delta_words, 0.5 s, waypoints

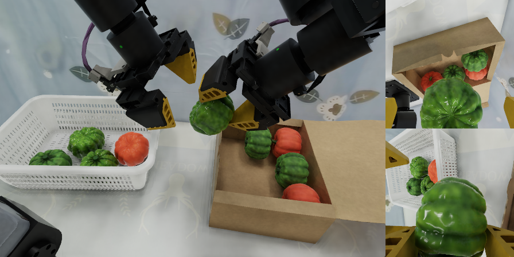R 49 204 281, -61 74 28, 76 65 -7, 52. L -16 204 302, 50 86 6, 29 -24 93, 92. Camera 405, 2 66 75, 100 -3 0

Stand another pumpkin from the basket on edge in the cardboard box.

R right 45 down 23 near 32 tipnear 10 ccw 2 tipright 22 close 11 L left 67 down 42 away 21 tipnear 6 ccw 11 tipleft 18 open 1
